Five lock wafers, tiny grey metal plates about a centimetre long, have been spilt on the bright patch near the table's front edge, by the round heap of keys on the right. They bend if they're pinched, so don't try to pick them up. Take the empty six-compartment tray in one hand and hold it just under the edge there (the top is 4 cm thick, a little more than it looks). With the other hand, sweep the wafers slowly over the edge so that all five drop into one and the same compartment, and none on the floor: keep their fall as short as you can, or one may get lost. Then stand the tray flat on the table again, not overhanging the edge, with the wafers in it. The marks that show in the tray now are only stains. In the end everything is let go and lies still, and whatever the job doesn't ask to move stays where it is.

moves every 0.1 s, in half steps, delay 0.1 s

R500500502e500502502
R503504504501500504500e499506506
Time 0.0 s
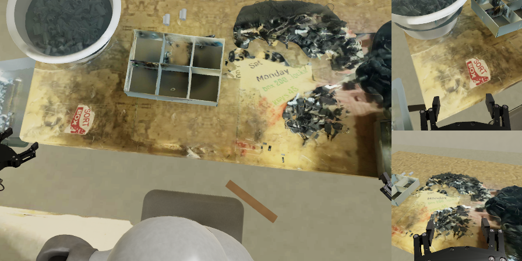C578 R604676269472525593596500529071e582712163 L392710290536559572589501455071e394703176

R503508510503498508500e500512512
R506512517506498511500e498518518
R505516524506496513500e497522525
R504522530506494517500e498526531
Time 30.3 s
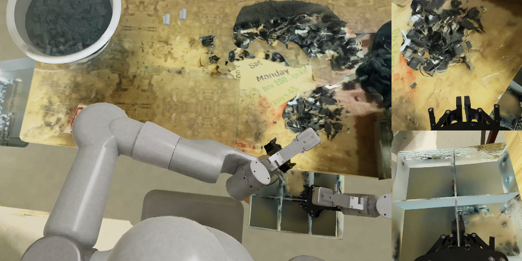C578 R571757254428569508511500599002e619654194 L564737287554575538559500419004e453684287

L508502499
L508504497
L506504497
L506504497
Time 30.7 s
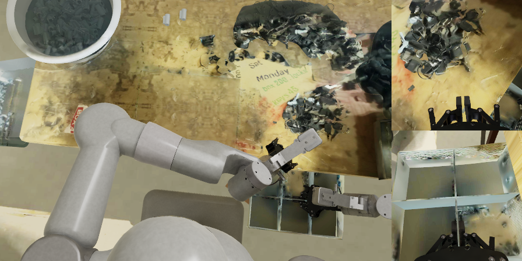C578 R571757254428569508511500599002e619654194 L565738287554575539559500419004e454684287

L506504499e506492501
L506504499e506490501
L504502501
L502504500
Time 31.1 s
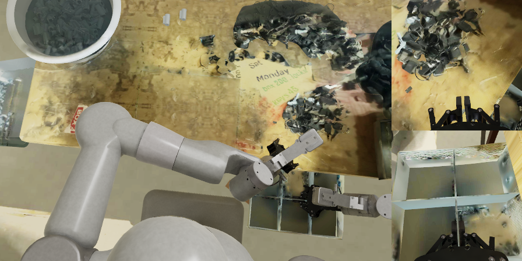C578 R571757254428569508511500599002e619654194 L566738287554575539559500419004e455683287

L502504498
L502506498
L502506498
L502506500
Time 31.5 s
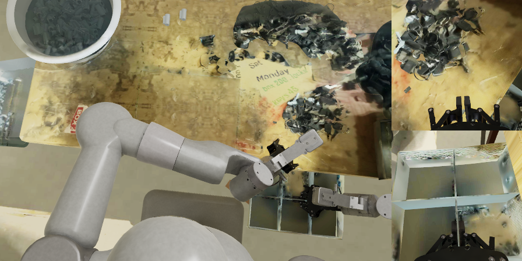C578 R571757254428569508511500599002e619654194 L566739287554575539559500419004e456683287

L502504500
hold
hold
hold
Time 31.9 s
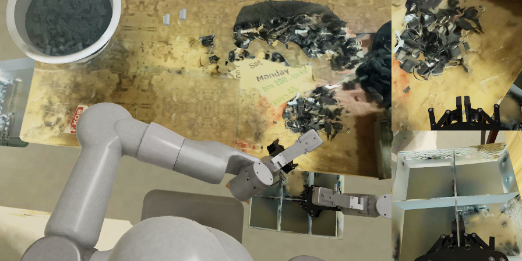C578 R571757254428569508511500599002e619654194 L566740287554575539559499419004e455684287

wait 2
L495500495
L490500489
L486500490498498502500
L485502492
L485500492499498504500
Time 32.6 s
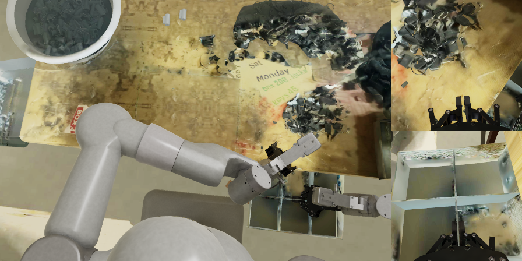C578 R571757254428569508511500599002e619654194 L564740285553575538559499419004e455684287

L483500492
L485498490498496502500
L483498492496494503500e499482504
L485498490e501478506
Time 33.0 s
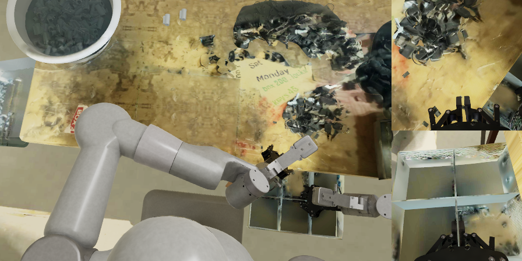C578 R571757254428569508511500599002e619654194 L561740283551577538561499421004e455684287

L485498494501498504500
L483500492499496504500
L485498492
L486500490498496502500e503476504
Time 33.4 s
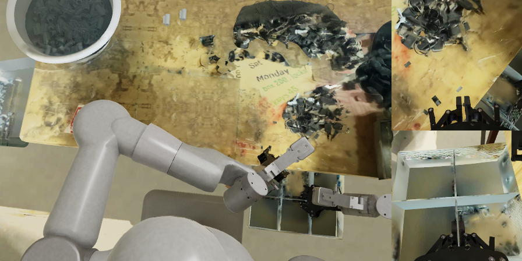C578 R571757254428569508511500599002e619654194 L559740281549578538562500422004e455681287

L485500494498496502500e505472505
L487498494501500504500
L489500491
L489498495498498502500
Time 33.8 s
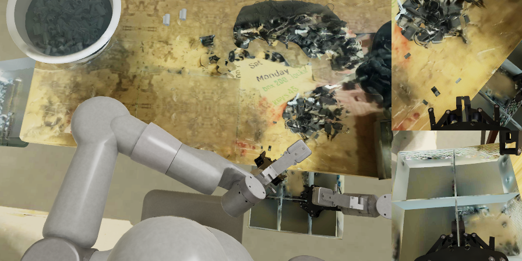C578 R571757254428569508511500599002e619654194 L556740279547580538564500423004e455678288

L489498495e501480504
L492498499e501476504
L492498499
L491500495498500502500
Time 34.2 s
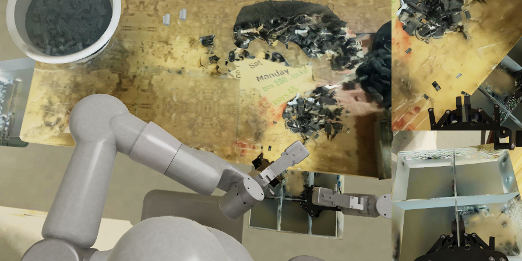C578 R571757254428569508511500599002e619654194 L555740277546580538564499423004e455675289

L492500497
L494498501
L494496501
L494498499e500484502
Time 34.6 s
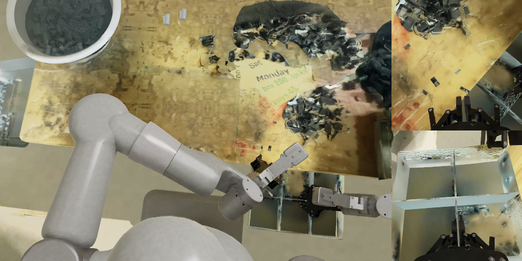C578 R571757254428569508511500599002e619654194 L553740276545581537564499423004e455675289

L494498499500500502500e502482502
L494498499
L495498497
L498490498
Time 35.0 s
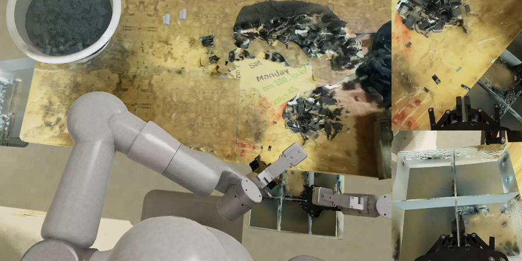C578 R571757254428569508511500599002e619654194 L553740276545581537564500423004e455673289

L498482500
L500484502
L498494502
hold
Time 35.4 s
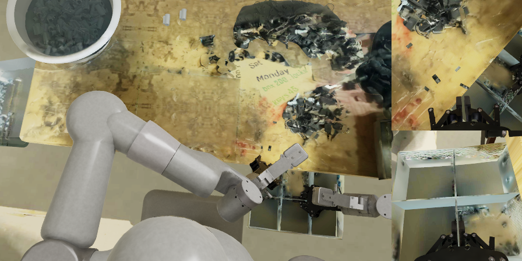C578 R571757254428569508511500599002e619654194 L552738276545582537564500423004e455672289

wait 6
L511498509
R498500500 L520498515502502498500
R496500501 L526498517503504494500
R496500501 L524500517503504494500
